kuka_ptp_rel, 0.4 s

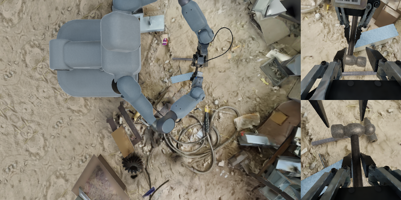R joints -8 46 -59 74 35 -14 -37, 486 -115 153, 12 55 -83, 97 -23 -1, 20. L joints -6 -65 71 -71 -41 17 41, 481 -74 221, -6 -58 -81, -100 8 1, 41. Camera 162 -244 2022, -2 -4 -100, 100 -2 -2

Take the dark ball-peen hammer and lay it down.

R: PTP_REL {A1 2.02, A2 0.90, A3 -1.79, A4 -0.92, A5 -2.49, A6 3.84, A7 -4.86}
R: GRIP(3.8)
L: PTP_REL {A1 -0.01, A2 -0.16, A3 -0.02, A4 0.06, A5 -0.06, A6 0.03, A7 0.10}
L: GRIP(42.1)
